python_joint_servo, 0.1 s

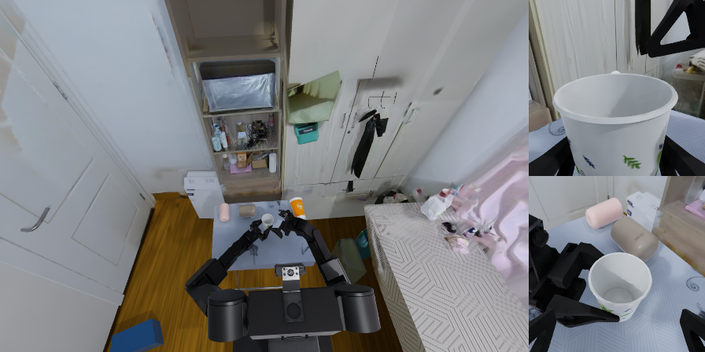R joints -23 9 20 -96 -32 31 55, 466 9 162, 48 75 -46, 84 -54 0, 100. L joints 28 -29 -53 78 37 -12 18, 497 58 97, 65 -75 7, -75 -66 -1, 60. Camera -114 71 1222, 66 -1 -76, -4 -100 -2
right.servo_j([-0.394, 0.154, 0.350, -1.673, -0.565, 0.543, 0.966])
right.gripper.move(0.100)
left.servo_j([0.484, -0.509, -0.929, 1.360, 0.639, -0.212, 0.306])
left.gripper.move(0.060)

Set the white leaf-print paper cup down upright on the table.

right.servo_j([-0.400, 0.158, 0.351, -1.667, -0.565, 0.547, 0.961])
left.servo_j([0.475, -0.500, -0.930, 1.369, 0.637, -0.211, 0.306])
left.gripper.move(0.058)
